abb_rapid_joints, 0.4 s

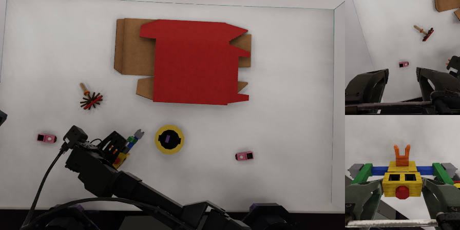R joints 62 43 -27 1 86 11, 221 148 113, -13 -17 -98, 77 -63 1, 59. L joints 19 -6 10 -5 79 32, 340 390 291, 13 -4 -99, -26 -96 1, 53. Camera 298 -4 854, 7 -1 -100, -1 -100 1
T_ROB_R: MoveAbsJ [61.6,43.0,-26.6,1.1,85.9,11.0], vmax, fine, tool0;
T_ROB_R: g_MoveTo 58.8;
T_ROB_L: MoveAbsJ [19.4,-6.3,10.4,-4.7,79.0,32.3], vmax, fine, tool0;
T_ROB_L: g_MoveTo 52.5;

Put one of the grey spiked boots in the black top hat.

T_ROB_R: MoveAbsJ [62.9,30.1,-9.9,-1.5,68.1,20.2], vmax, fine, tool0;
T_ROB_R: g_MoveTo 18.5;
T_ROB_L: g_MoveTo 52.2;
